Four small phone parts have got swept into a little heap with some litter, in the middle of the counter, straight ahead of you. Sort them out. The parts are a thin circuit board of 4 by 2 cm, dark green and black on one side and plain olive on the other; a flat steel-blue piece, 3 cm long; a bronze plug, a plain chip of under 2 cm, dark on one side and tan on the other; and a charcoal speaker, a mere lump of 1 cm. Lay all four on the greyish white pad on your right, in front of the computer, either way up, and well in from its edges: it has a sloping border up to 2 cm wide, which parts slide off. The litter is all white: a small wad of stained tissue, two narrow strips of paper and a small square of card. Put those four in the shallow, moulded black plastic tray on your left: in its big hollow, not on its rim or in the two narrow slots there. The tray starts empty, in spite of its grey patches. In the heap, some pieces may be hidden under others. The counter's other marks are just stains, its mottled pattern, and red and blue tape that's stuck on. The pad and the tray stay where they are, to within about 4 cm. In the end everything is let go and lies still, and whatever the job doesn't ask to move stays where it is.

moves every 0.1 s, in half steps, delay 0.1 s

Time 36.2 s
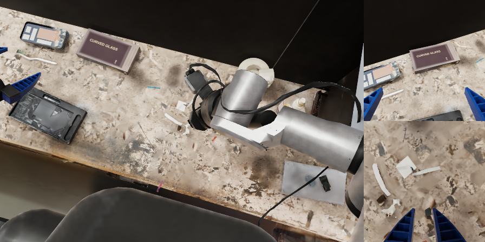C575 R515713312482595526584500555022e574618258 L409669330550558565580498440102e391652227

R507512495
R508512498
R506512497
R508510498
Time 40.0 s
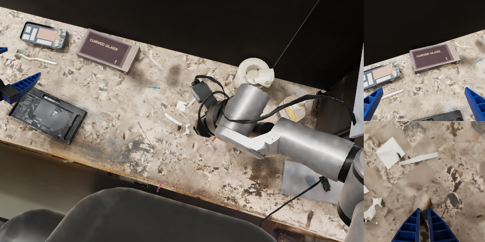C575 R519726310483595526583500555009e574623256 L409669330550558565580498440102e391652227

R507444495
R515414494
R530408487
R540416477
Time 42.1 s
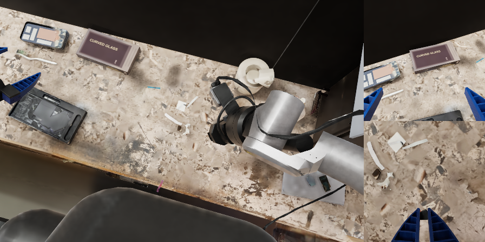C575 R526710301476593529589508546009e590620242 L409669330550558565580498440102e391652227

R528526465500528516491e523552417
R542528462499530513491e522548407
R556528458501532510491e520540399
R569526454502534505491e516532392
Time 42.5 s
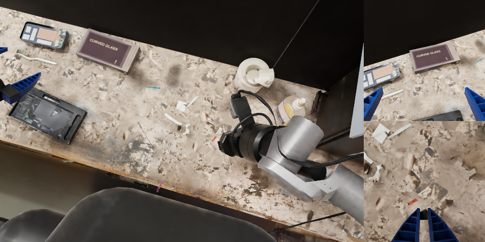C575 R534715295475590536595516527009e594629225 L409669330550558565580498440102e391652227

R583526445501534503491e512522388
R593524440501534498491e508512386
R600520434501534494491e507500389
R601516430500530491491e503492396
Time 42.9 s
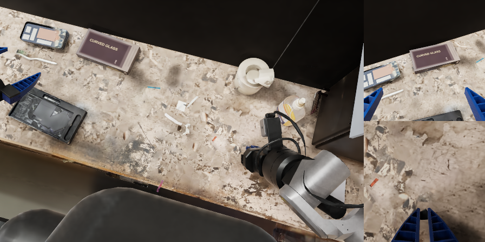C575 R552719284485589543599514504009e596632204 L409669330550558565580498440102e391652227

R600512427499526490491e499484403
R594506429500524488491e497478411
R585502433501520487491e496474425
R572500437498516487491e496474438
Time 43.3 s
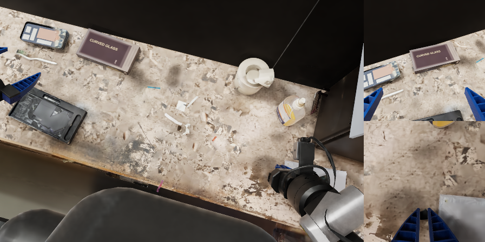C575 R571720271500590545599506488009e596629187 L409669330550558565580498440102e391652227

R559498448497512489491e495478451
R544496462499508493491e495482463
R527498476500506496491e496488477
R511500488e499494490
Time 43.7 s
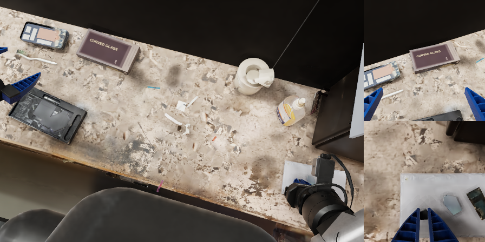C575 R580719264508590544598500481009e595625179 L409669330550558565580498440102e391652227

R502500497
hold
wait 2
R502508497
R501514498
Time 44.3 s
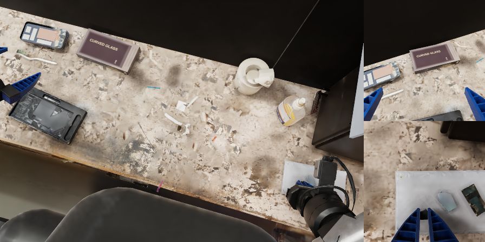C575 R581719264508590544598500481009e595625178 L409669330550558565580498440102e391652227

R499518497
R498518499
R500512500500498500517
R500506500500500500517
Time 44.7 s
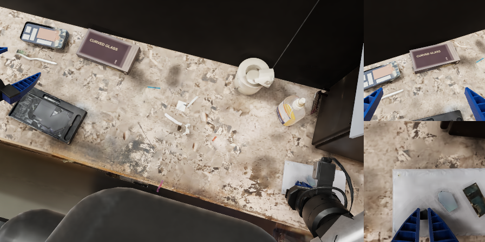C575 R581722263508590544598500481010e594626178 L409669330550558565580498440102e391652227

R500502500500500500514
hold
hold
hold
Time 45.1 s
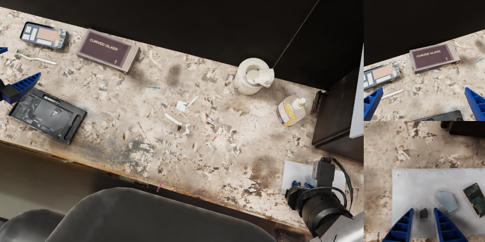C575 R581722263508590544598500481025e594626178 L409669330550558565580498440102e391652227

hold
R498490499
R498476499
R491446504
R484422507
R464416515
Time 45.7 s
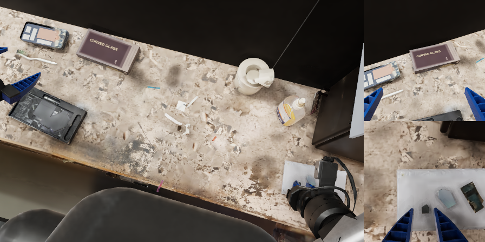C575 R579716263508590543598500481025e595624178 L409669330550558565580498440102e391652227

R452424517e495514504
R464454515e490522501
R484480512
hold
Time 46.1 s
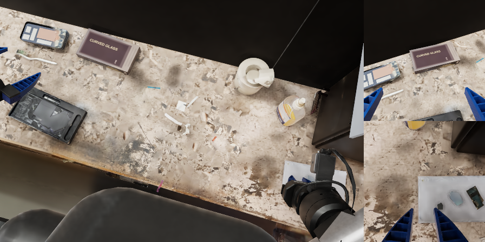C575 R573704265508590543598500481025e596623179 L409669330550558565580498440102e391652227

hold
hold
R498502503e500504504
R493514512497496501500e497518514
R482528524494490503500e491536529
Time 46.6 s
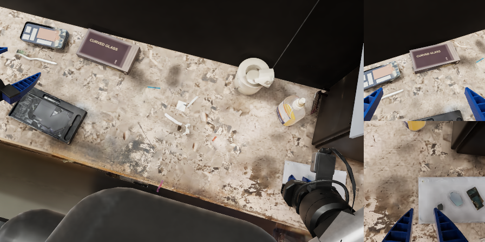C575 R573704266508590543598500482025e596625180 L409669330550558565580498440102e391652227

R466540541494486506500e485552547
R448550556494480506500e480562565
R425554566492470507500e473568586
R401552575489460508500e464566606
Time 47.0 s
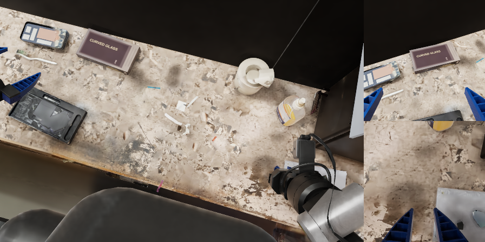C575 R564713274499592539600503495025e592634191 L409669330550558565580498440102e391652227

R379544582489452508500e456558624
R360532583492444507500e448546636
R351520580494438503500e439530642
R349510570495434497500e429512644
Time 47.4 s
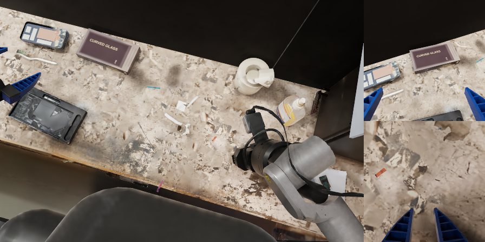C575 R539721289482594528594508532025e583645214 L409669330550558565580498440102e391652227

R358498558495430493500e424496641
R372490546497432489500e420482627
R394486539499438486500e423472610
R416484529500444484500e428466593
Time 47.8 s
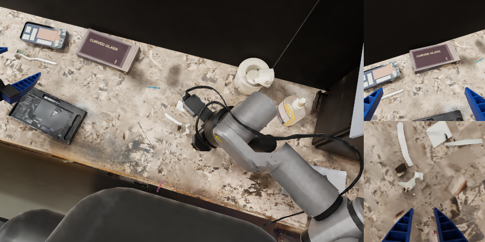C575 R511721299476596515569506572025e568644240 L409669330550558565580498440102e391652227

R439484523502454485500e438466571
R459488516501466487500e454472550
R479492509500480491500e470482529
R493498505500492496500e490492510
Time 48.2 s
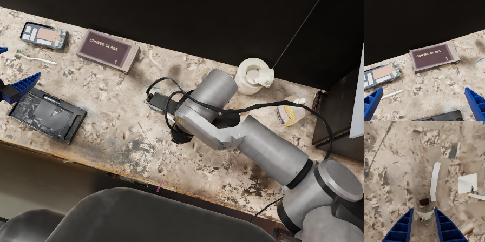C575 R499718303482598509545501589025e557639253 L409669330550558565580498440102e391652227

R502502501
hold
hold
hold
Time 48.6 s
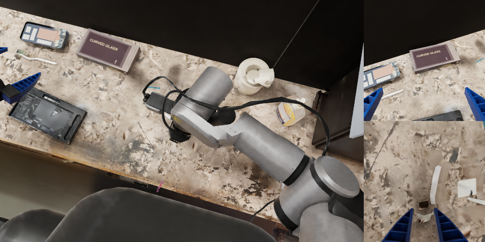C575 R499718304483598508543500590025e556638254 L409669330550558565580498440102e391652227

R503512499
R503524499
R502532497
R502530497e504488509
R501526498e504484514
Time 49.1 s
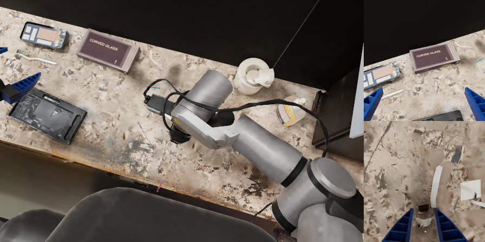C575 R498723303481598508543501590025e555638254 L409669330550558565580498440102e391652227

R511516504
R508512502
R504508500
R504508500
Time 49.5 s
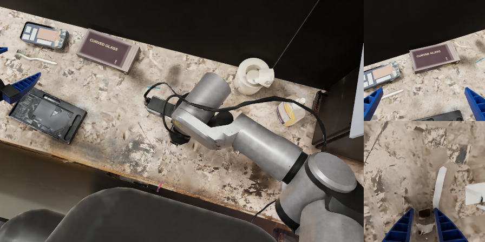C575 R499725304482598508543500590025e555637256 L409669330550558565580498440102e391652227

R503508499500502500474e503490506
R504508497500502500474e505490507
R508508493499500497486
R507508492497500496488
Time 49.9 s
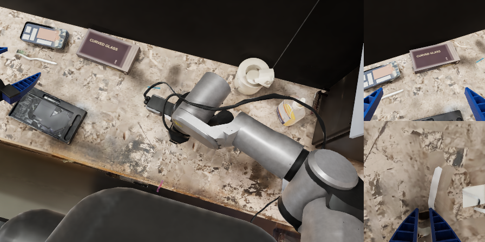C575 R498725305482598509543499590013e556635256 L409669330550558565580498440102e391652227

R507508492497500498488
R508508493498500499488
R507496492
R507484492
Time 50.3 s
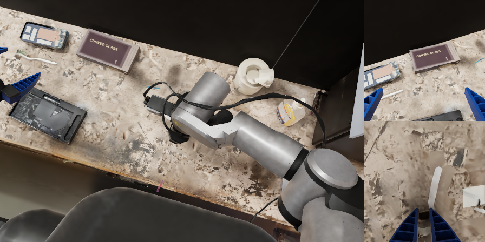C575 R498725304482598509543500590013e556635257 L409669330550558565580498440102e391652227

R513448493
R518416496
R536410493e562444512
R550418484e572436506
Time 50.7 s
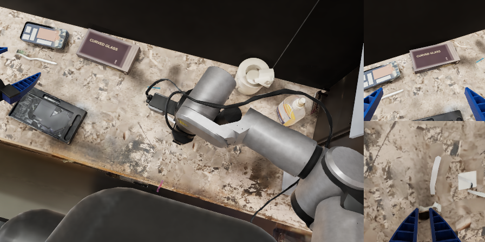C575 R502712301481598508544501590013e563630257 L409669330550558565580498440102e391652227

R541454493
R514484499
hold
hold
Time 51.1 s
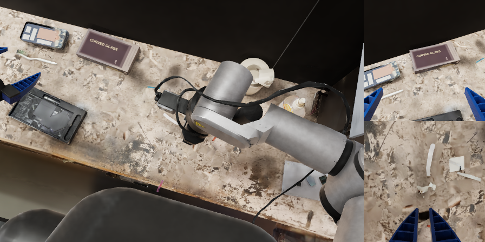C575 R507706300482598509543500590013e570624258 L409669330550558565580498440102e391652227

hold
hold
hold
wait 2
R500500500500500500495
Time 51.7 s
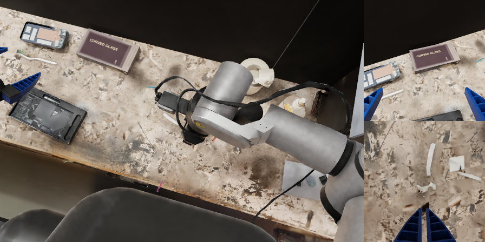C575 R507706300482598509543500590003e570624258 L409669330550558565580498440102e391652227

hold
hold
hold
hold
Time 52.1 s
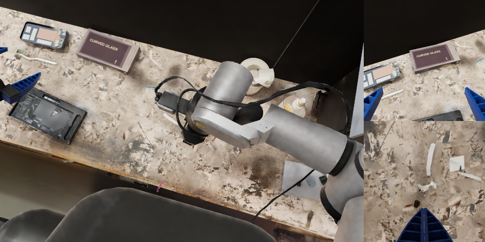C575 R507706300482598509543500590000e570624258 L409669330550558565580498440102e391652227

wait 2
R500504500500500500524
R501506498500502500524
R501508498500502500518
R501508498e502480508
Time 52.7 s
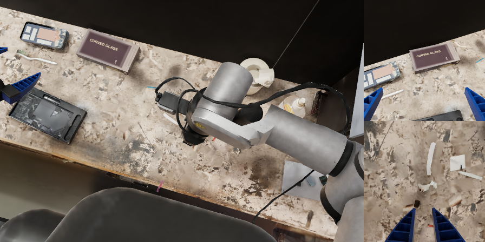C575 R507706300482598509544500590021e570624258 L409669330550558565580498440102e391652227

R501508498e503476511
R508506502
R504506500501502498500
R503506499
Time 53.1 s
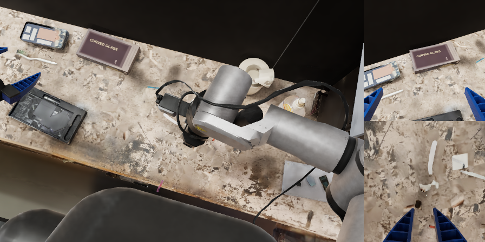C575 R507708299483598509544500590023e570622259 L409669330550558565580498440102e391652227

R501506498
R499508497e502490505
R501508498499502502500e502488505
R504506500
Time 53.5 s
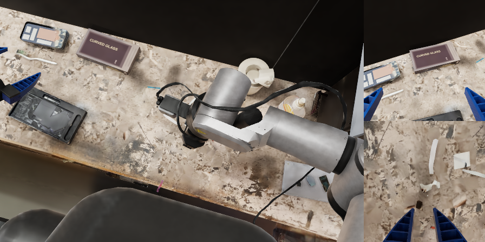C575 R507709298482598509545500589023e571621259 L409669330550558565580498440102e391652227

R503506502
R503506499
R503508499
R503508499501502498500
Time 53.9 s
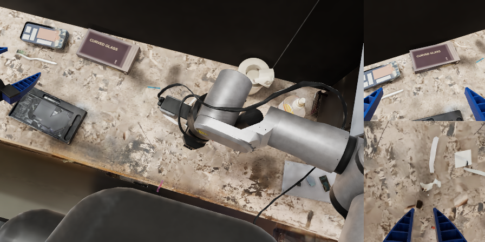C575 R508711298482598508545500589023e571621259 L409669330550558565580498440102e391652227

R503508499
R501508498
R499508497499502502500
R499508497
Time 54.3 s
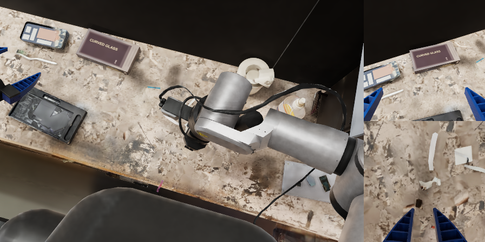C575 R509712298483598509546500589023e571621259 L409669330550558565580498440102e391652227

R501508498
R502506501
R503508499
R503508499501502498500
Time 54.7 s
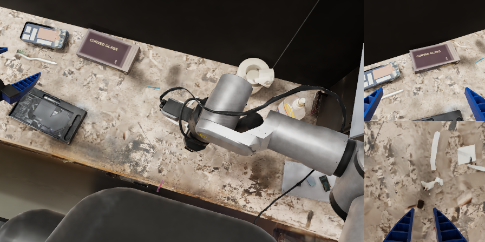C575 R509713297483598509547501588023e571622258 L409669330550558565580498440102e391652227

R501508498
R499506497
R499508497500502500500
R499508497
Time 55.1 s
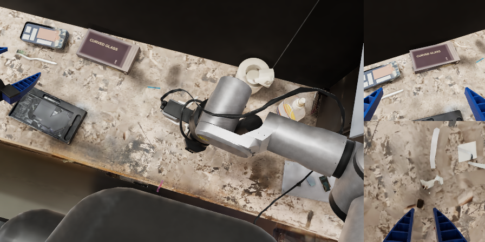C575 R509715297484598509548500588023e571623258 L409669330550558565580498440102e391652227

R499508497
R498508499
R498508499
R500508500502502501500
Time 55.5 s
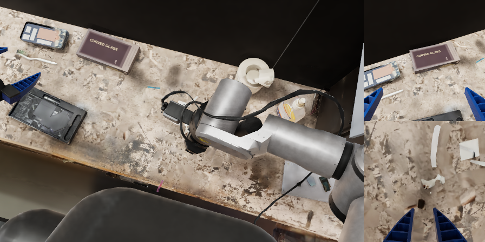C575 R510716296484598509549500587023e571624257 L409669330550558565580498440102e391652227

R501508498
R500508496
R501508498
R501508498500502500500
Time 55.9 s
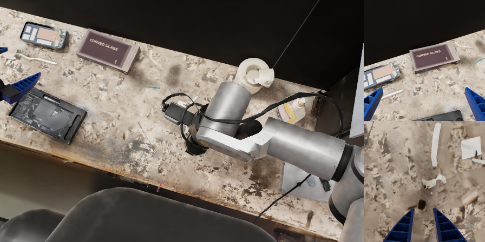C575 R510718296483598510550500587023e571625257 L409669330550558565580498440102e391652227

R501508498
R500508500
R500508500
R500508500
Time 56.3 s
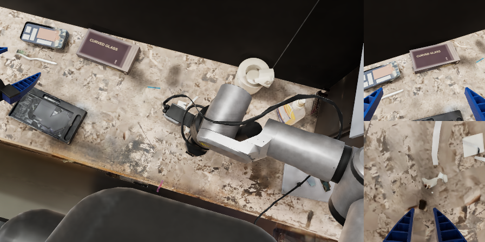C575 R510719295484598510551500586023e571625256 L409669330550558565580498440102e391652227

R500508500
R497508501
R497508501
R498510499
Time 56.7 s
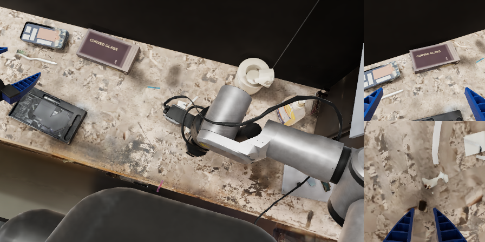C575 R510720295484598510551500586023e571626256 L409669330550558565580498440102e391652227

R500510500
R500508500
R499508502
R497508501
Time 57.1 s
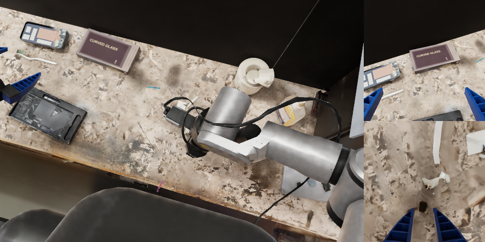C575 R510722295484598510551500586023e571627256 L409669330550558565580498440102e391652227

R497510501
R500508500
R500508500
R499508502
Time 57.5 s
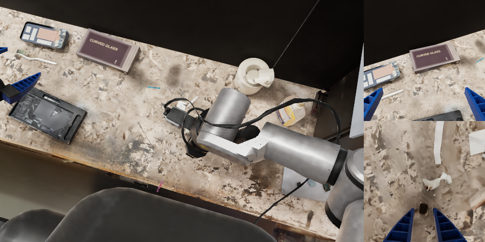C575 R510723295484598510551500586023e570627255 L409669330550558565580498440102e391652227

R499508502
R497508501
R497508501
R499508502
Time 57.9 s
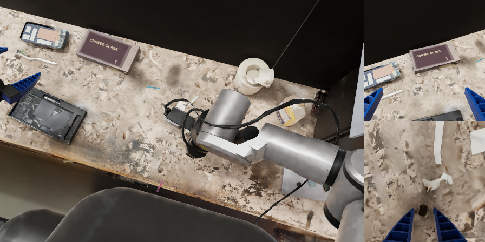C575 R510725295484598510551500586023e570628255 L409669330550558565580498440102e391652227

R500508500
R500508500
R497508501
R500500500
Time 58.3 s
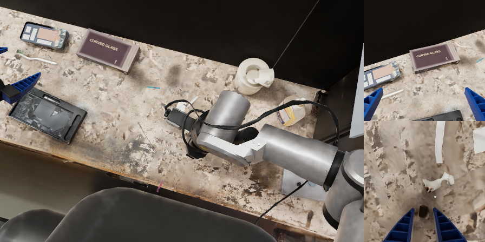C575 R510726295483598510551500586023e570629255 L409669330550558565580498440102e391652227

R500500500
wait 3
R500502500
R500504500500502500500
R500504500500502500494
R500502500500500500494
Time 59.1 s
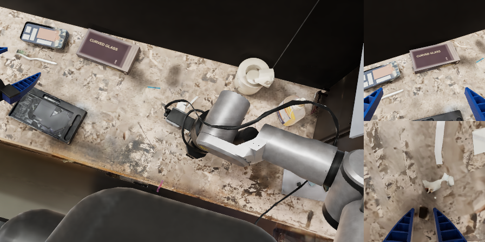C575 R510726295483598510551500586022e570629255 L409669330550558565580498440102e391652227

R500502500500500500488
R501504498498500499489
R501504498498500499491
R499502497500500500493
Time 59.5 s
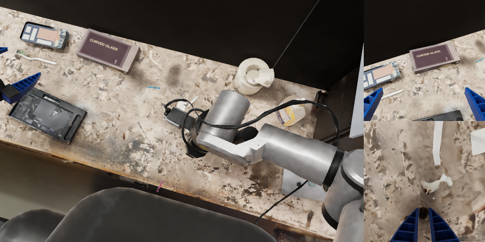C575 R510726295484598510551499586012e570629255 L409669330550558565580498440102e391652227

R499502497499500502495
R500504496499500502495
R500490496500500500504
R502478497
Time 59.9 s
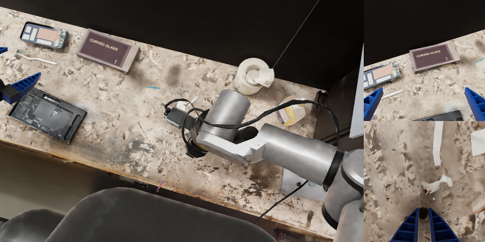C575 R510726295483598510551500586012e570628255 L409669330550558565580498440102e391652227

R508450498
R516426500
R530420496
R542426491
